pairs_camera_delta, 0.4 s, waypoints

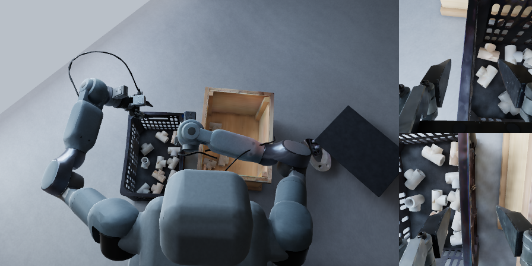R -61 46 1375, -10 16 98, 99 7 9, 52. L -214 -95 1426, 61 20 77, 5 96 -29, 51. Camera 1585, -1 -32 -95

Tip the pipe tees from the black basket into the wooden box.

R: position x=-15 y=+7 z=+22 rotation rx=-3.0 ry=+6.0 rz=-2.1 grip=-1 | L: position x=+13 y=-3 z=+14 rotation rx=-1.7 ry=+1.0 rz=+4.5 grip=-1
